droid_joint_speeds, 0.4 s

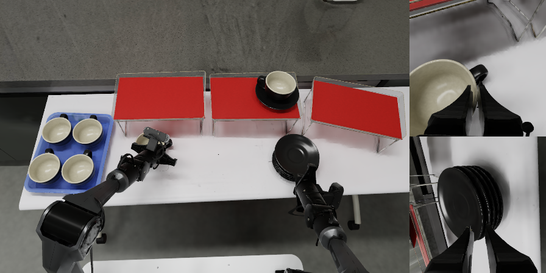R joints -11 73 -23 -3 -3 95, 302 -351 99, 72 -14 -67, -66 13 -74, 15. L joints -23 110 -59 -5 0 6, 435 106 70, 65 -26 -71, -40 -91 -4, 6. Camera 1 0 936, 48 -5 -88, -4 -100 3

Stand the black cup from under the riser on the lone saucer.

[0.01, 0.00, 0.07, 0.05, -0.08, -0.05, 0.82, -0.01, -0.08, 0.14, 0.08, -0.06, -0.09, 1.00]
